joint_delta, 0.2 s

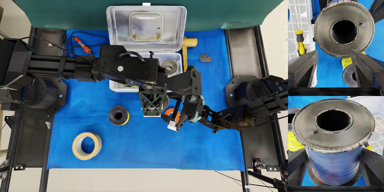R joints 28 5 48 63 -52 -33, -52 -47 136, 33 90 -29, 94 -34 1, 59. L joints -4 23 -26 0 89 -4, -37 -17 211, 0 -8 -100, -100 0 0, 37. Camera -139 10 680, 21 0 -98, 1 -100 0

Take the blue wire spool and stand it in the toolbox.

R500500500500500500459 L511511457495511511501
